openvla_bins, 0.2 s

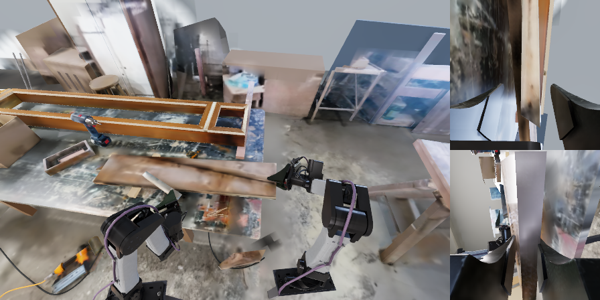R 218 139 854, -80 -15 58, 34 68 65, 25. L -245 221 847, -46 -56 69, -5 -75 -65, 64. Camera 852, -3 -67 -74

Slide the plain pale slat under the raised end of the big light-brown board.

128 128 128 128 128 128 0 128 128 128 127 127 128 70
